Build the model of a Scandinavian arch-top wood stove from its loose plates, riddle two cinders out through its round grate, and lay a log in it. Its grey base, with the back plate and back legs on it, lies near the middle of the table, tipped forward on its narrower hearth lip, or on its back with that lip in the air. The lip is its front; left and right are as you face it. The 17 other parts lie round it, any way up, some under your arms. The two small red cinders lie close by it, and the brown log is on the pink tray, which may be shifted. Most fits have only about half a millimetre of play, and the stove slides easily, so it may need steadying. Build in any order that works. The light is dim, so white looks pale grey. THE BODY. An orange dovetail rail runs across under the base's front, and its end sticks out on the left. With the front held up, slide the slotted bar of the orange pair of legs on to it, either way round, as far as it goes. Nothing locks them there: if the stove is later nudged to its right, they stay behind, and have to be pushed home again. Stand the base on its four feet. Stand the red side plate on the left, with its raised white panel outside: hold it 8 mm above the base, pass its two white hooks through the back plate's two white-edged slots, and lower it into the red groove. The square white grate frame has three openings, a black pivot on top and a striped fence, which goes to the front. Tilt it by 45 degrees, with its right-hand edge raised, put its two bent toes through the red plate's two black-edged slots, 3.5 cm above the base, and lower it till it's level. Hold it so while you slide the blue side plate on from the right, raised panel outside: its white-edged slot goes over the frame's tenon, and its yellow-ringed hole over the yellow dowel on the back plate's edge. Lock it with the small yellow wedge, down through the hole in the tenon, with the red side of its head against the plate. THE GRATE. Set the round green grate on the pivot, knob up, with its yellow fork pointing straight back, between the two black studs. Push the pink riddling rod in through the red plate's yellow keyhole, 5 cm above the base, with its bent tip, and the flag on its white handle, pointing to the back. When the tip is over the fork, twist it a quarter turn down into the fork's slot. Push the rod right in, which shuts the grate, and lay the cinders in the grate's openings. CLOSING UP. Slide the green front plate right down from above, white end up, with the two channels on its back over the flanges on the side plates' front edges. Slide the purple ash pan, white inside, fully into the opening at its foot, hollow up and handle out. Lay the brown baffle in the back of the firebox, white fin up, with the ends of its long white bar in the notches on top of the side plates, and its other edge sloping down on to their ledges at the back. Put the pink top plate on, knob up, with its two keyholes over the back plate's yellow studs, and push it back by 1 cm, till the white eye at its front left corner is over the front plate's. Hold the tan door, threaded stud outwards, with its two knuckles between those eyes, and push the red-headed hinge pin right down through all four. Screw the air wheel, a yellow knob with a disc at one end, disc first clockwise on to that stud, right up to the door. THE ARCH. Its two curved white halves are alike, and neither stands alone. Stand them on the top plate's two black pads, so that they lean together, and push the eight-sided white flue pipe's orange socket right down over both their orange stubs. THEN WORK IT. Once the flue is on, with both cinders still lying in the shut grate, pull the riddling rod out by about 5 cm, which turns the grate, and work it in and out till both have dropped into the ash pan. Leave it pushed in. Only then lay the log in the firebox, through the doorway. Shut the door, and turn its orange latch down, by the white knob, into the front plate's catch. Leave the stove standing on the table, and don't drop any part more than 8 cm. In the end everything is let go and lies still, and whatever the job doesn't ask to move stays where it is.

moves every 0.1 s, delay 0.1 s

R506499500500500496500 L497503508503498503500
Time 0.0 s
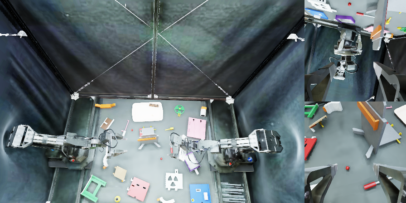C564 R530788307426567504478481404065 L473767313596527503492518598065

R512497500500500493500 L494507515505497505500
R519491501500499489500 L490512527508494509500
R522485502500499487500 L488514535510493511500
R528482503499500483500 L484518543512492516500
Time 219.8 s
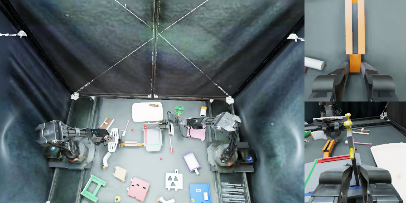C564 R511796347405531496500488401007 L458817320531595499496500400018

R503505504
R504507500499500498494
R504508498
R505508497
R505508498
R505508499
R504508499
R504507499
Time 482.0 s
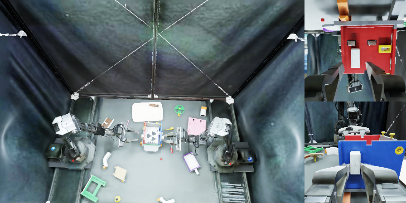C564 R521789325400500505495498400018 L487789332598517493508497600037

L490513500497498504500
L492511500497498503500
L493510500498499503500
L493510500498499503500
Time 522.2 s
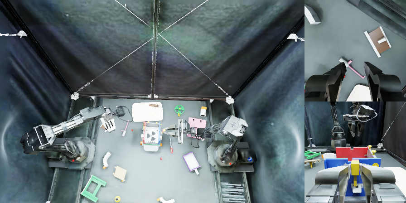C564 R523779334400499503497498400013 L437780344500600498453501588030

hold
hold
hold
hold
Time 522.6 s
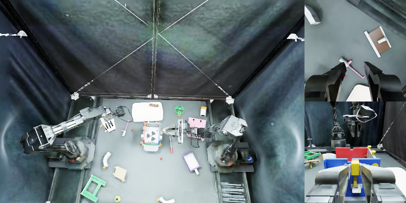C564 R523779334400498503497499400013 L437780344500600498453501588030

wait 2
R497503499
R494505498
R493504497
R492504495
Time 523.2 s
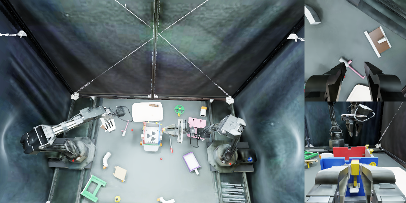C564 R522780336400498505495499400013 L437780344500600498453501588030

R492504494
R492505495
R494503495
R497501495
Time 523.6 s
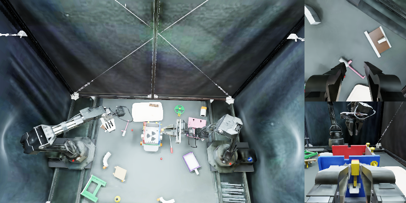C564 R520782336400499505495499400013 L437780344500600498453501588030

R498500495
R499499496
R499499497
R499499498
R499500497
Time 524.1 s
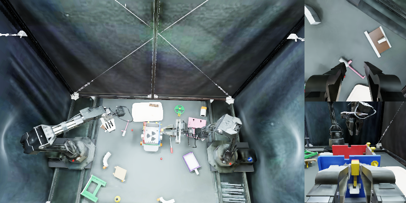C564 R520782335400498504496499400013 L437780344500600498453501588030

R499500498
R500500497
R500500497
R500500497
R500500498
R500500498
R500499498
R500500498
R500500498
R500499498
R500499498
R500499498
R500500497
R500500498
R500500498
R500499498
R500499498
R500500498
R500499498
R500499498
R500500498
R500499498
R500499498
R500499498
R500500498
R500500498
R499498497
R499497496501500501490
R499498497
R499498496
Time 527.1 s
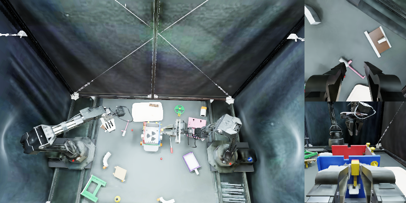C564 R520782336400498505495499400013 L437780344500600498453501588030

R500501495
R500502495
R500502496
R500501496
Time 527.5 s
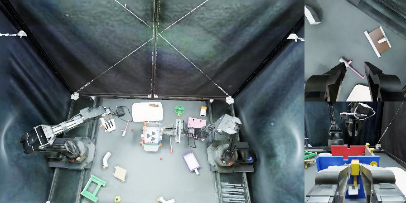C564 R520782336400497505495500400013 L437780344500600498453501588030

R500500496
R500499496
R500499497
R500500497
R500499496
R500499496
R500500496
R500499497
R500500497
R500500497
R500499497
R500499497
R500500497
R500500496
R500500497
R500499497
R500500497
R500499497
R500500496
R500500497
R500500497
R500499496
R500499497
R500500497
R500500497
R500500497
R500500497
R500500497499499499490
R499499498
R499499497
R499498497
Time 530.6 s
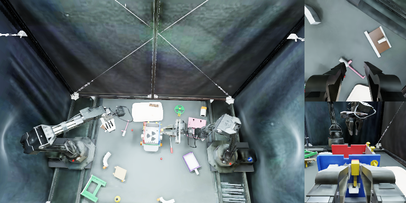C564 R520783336400498505495500400013 L437780344500600498453501588030

R499497497
R500497497
R500497497
R500497497
R500497497
R499497497
R500497497
R500497498
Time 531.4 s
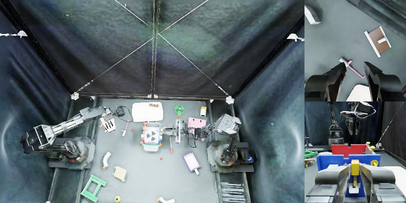C564 R520783336400498505495499400013 L437780344500600498453501588030

R500498498
R499498497
R500498498
R500498498
R500498498
R500498498
R500498498
R500498498
R500499498
R500500498
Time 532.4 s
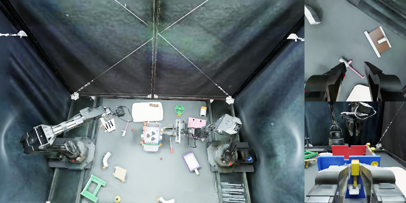C564 R520782336400498505495499400013 L437780344500600498453501588030

R500501498
R500501498
hold
R500501498
R500501498
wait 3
R500504500
R500507500
R500510501
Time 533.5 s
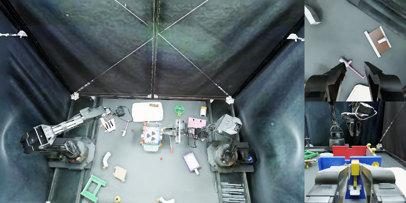C564 R520782335400497504496499400013 L437780344500600498453501588030

R499512500
R499509501
R499508501
R498509501
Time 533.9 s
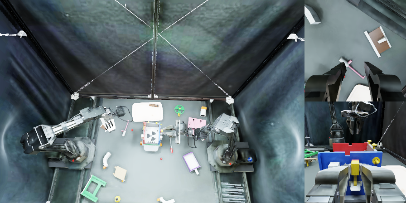C564 R520784335400498504496499400013 L437780344500600498453501588030

R499508501
R499506501
R499504501
R499503500
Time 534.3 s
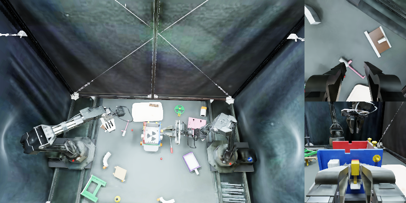C564 R520786335400498504496499400013 L437780344500600498453501588030

R499504501
R499503501
R499503501
R499504501
R499504501
R499504501
R499503501
R499503501
R499503501
R499503501
R499506502
R500508504
R500507504
R501507503
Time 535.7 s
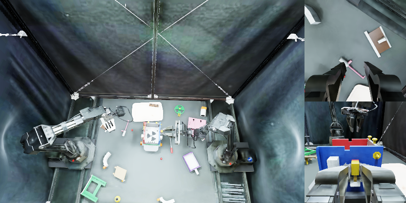C564 R520788335400498504496499400013 L437780344500600498453501588030

R501508503
R501508504
R502509503
R502510503
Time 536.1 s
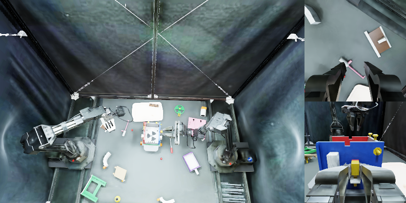C564 R519789335400497504496499400013 L437780344500600498453501588030

R502509504
R502507503
R501507502
R501508500499500497490
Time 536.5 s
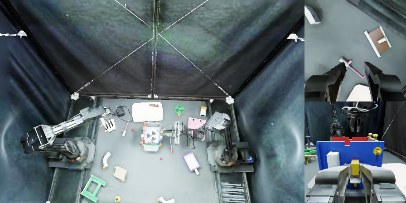C564 R519789335400496503497500400013 L437780344500600498453501588030

R501508500
R501508501
R501507501
R501507501
R501507501
R501508501
R501508501
R501508501
R501507501
R501507501
R501507501
R501507501
R501507501
R501502501500500499490
R500497501501500501490
R500497501
R500498501
R500500501
R500502500500500499490
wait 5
R500500500500500500517
R500501500500500500517
R500501500500500500514
hold
hold
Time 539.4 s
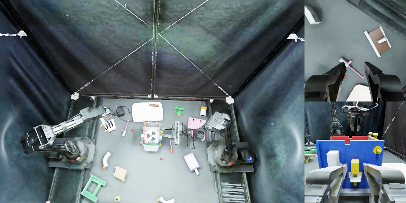C564 R519790335400496503497500400029 L437780344500600498453501588030

hold
hold
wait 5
R506500500
R512500500
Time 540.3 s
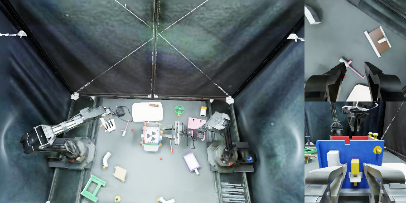C564 R519790335400496503497500400029 L437780344500600498453501588030

R521501501499500500510
R527502503499501499510
R526504509493505493506
R521505513488508488500
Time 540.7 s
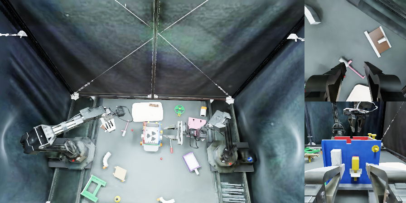C564 R525790335400496503497499400039 L437780344500600498453501588030

R516504517484510486500
R515505520483512485500
R514505523482514486500
R514505523482516487500
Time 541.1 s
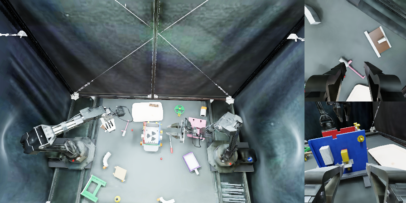C564 R529792341402514513485480403039 L437780344500600498453501588030

R514505522481517488500
R514505522481517489500
R513505521481517490500
R512504521482518491500
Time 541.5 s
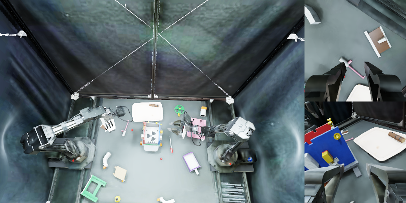C564 R533794348409533525462461416039 L437780344500600498453501588030

R510502522483519493500
R508501521483519494500
R507500518483519495500
R507500519484519495500
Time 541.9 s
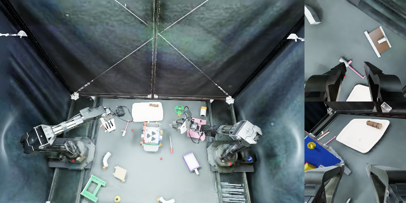C564 R537797356420549536441448438039 L437780344500600498453501588030

R506499518485519496500
R506499518485520496500
R506499517484520496500
R506499517484521496500
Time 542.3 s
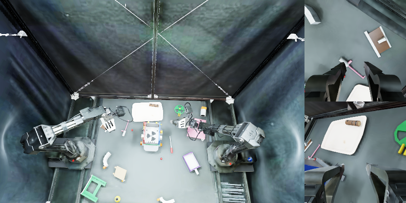C564 R540799363435563542424441472039 L437780344500600498453501588030

R506499518486521496500
R506498517486521497500
R505499516486521498500
R506500516486522497500
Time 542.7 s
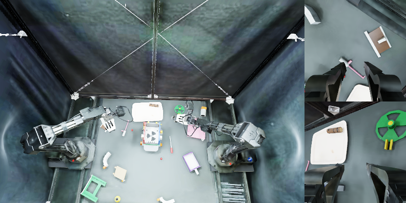C564 R543800369450574545418442503039 L437780344500600498453501588030

R506502516486523497500
R507502516487522496500
R507502516488522495500
R507502517488523496500
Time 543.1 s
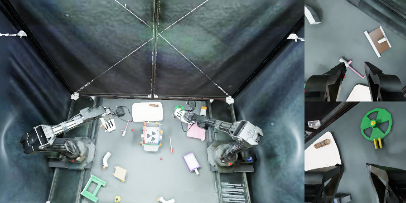C564 R546802374465584543422449536039 L437780344500600498453501588030

R508502516488523496500
R509501517488524496500
R509501518488525496500
R509501518489525496500
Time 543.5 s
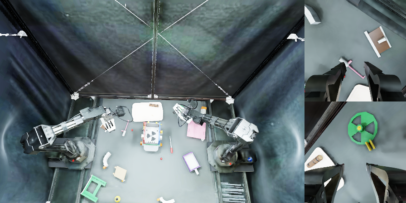C564 R549804378481591537434460564039 L437780344500600498453501588030

R509501518489525496500
R509500518490525495500
R511500517490525495500
R510500516490525495500
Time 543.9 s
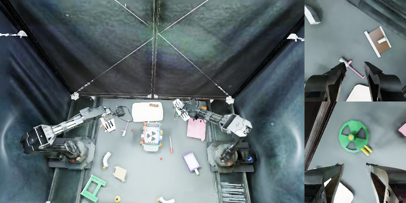C564 R552806383495596527455473585039 L437780344500600498453501588030

R510499517490525495500
R510499517491525494500
R511500516491526494500
R510499516491526494500
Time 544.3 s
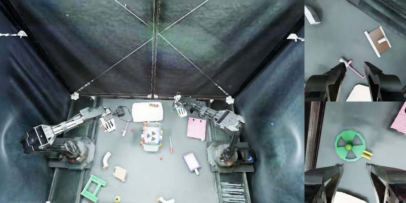C564 R555807386507598516478485597039 L437780344500600498453501588030

R509498514492522495500
R509497513494519495500
R507497511496515496500
R507497510496513497500
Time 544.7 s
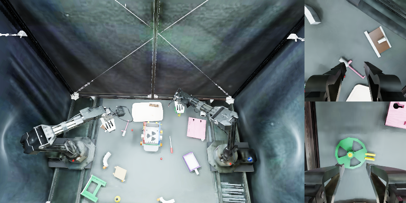C564 R557809389516599504503495600039 L437780344500600498453501588030

R506496508497510497500
R506496508498509498500
R505494507499506499500
R505495506500503499500
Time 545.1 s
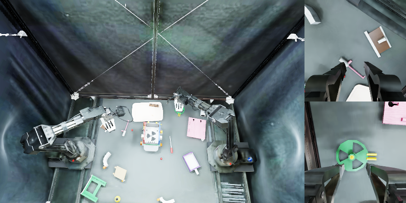C564 R558809390519598498513499599039 L437780344500600498453501588030

R504494505
R504495504
R504495505
R504495504
R504495505
R504494505
R504495504
R504495505
R504495504
R504495504
R504494505
R504495504
R504495504
R504494505
R504494505
R504495504
R504494504
R507502502
R509510502
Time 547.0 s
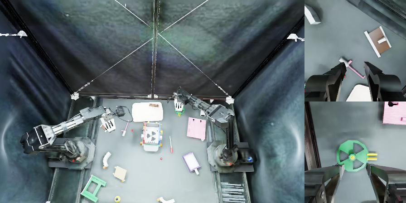C564 R558809390519598498513499599039 L437780344500600498453501588030

R510512500500502499500
R511512500
R510510501
R509506502
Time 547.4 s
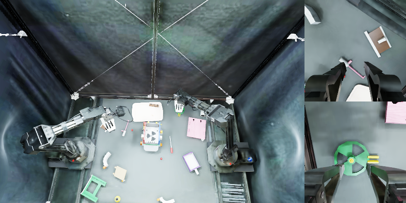C564 R559814390519598498513499599039 L437780344500600498453501588030

R508504503
R509505502
R509506502
R509504502
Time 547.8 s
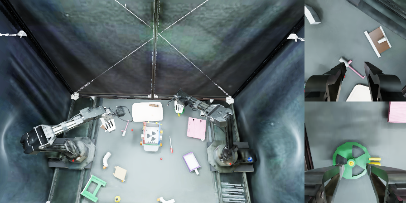C564 R560817390519598498513499599039 L437780344500600498453501588030

R508500503
R509500502
R506498504
R505497505
R505497505
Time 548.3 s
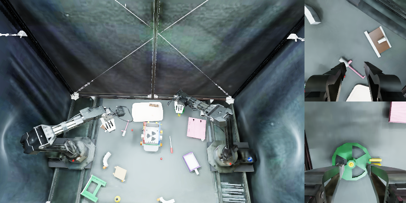C564 R560817390519598498514500599039 L437780344500600498453501588030

R505497505
R505497505
R505497505
R505497505
R505497505
R504497505
R505497505
R505497505
R505497505
R505497505
R505497505
R505497505
R505497505
R504497504
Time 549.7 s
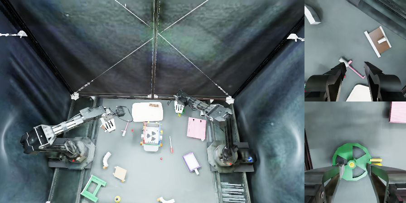C564 R560817390520598497514500599039 L437780344500600498453501588030

R502498502
R501498501
R500498501
hold
R500498501
R500497501
R499497501
R500498500
R500498500
R500498500
R500497501
R500497501
hold
R500498501
R500498501
R500498501
R499498500
hold
hold
hold
R499498500
R499498500
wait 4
R499499500501500501460
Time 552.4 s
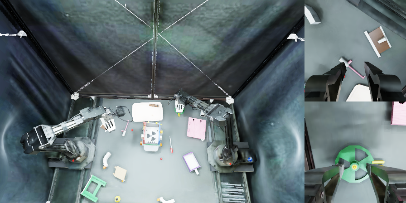C564 R561817391520598497515500599039 L437780344500600498453501588030

R500499500501500501460
R499499500501499501475
R501499499500500500486
R501499498500500500486
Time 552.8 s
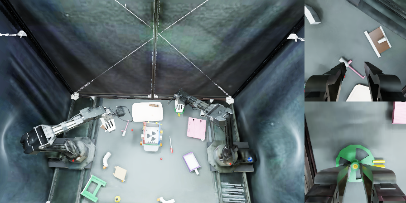C564 R561817391520598498515499599014 L437780344500600498453501588030

R501499498500500500486
R501499498
R501499499
R501499498
hold
R500498499
hold
R500498499
R500498499
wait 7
R500493500
R500485500
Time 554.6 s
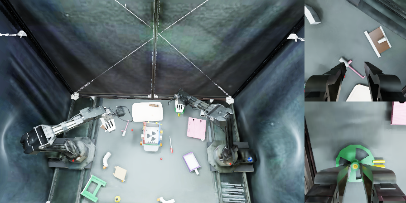C564 R561816391520598498515499599014 L437780344500600498453501588030

R500470500
R498459501
R497441502
R498429502
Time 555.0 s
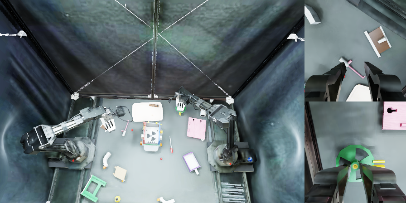C564 R562806391520598498516499599014 L437780344500600498453501588030

R497422501
R496422500
R492433494500498501490
R487444488500496501490
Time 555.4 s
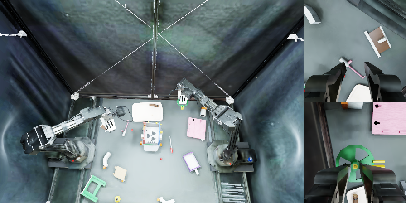C564 R561778391520598498516499599014 L437780344500600498453501588030

R485464486499487501490
R483477487498478502490
R485487489497474503490
R486489490497474503490
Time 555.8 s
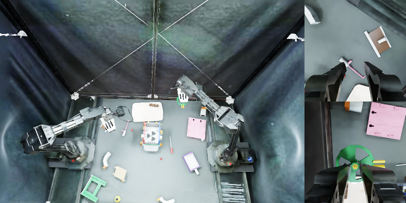C564 R557769387519598499499502600014 L437780344500600498453501588030

R485491488498474503490
R484491487498473503490
R482494485498473503490
R482496484498473503490
